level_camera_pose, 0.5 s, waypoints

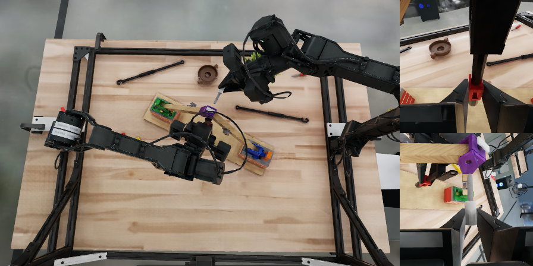R 66 664 282, -77 61 -18, -63 -71 31, 13. L 25 796 208, 38 50 78, 90 0 -44, 14. Camera 913, 0 97 23, 100 0 0
R516666321423561482437429531013 L506699302538550578590500456014

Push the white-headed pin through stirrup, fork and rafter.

R516666319423561482437429531000 L506697302538550578590500456000
